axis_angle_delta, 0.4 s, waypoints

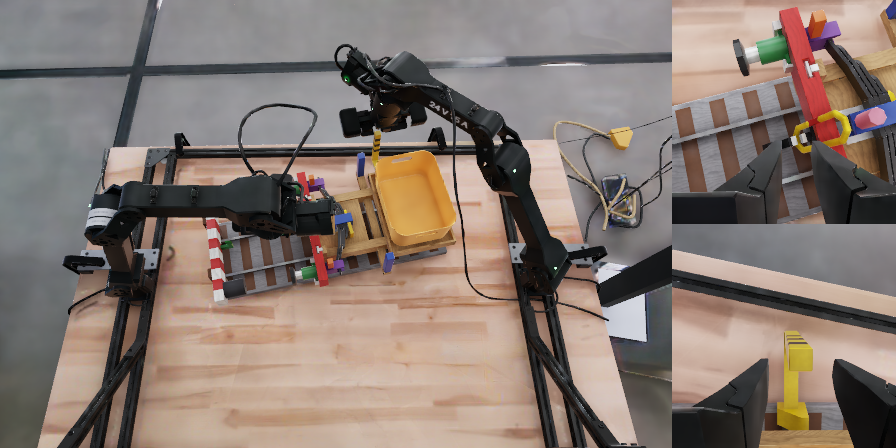R 329 -104 157, 24 5 -97, 20 -98 0, 33. L 91 92 202, 51 -6 -86, -7 -100 3, 15. Camera -315 -10 1017, 43 1 -90, -1 -100 -1

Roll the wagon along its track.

right position: 0.0 0.0 0.1; gripper: 3.4
left position: 0.4 2.0 0.5; rotation: -0.35 0.33 0.88 25.7; gripper: 1.4
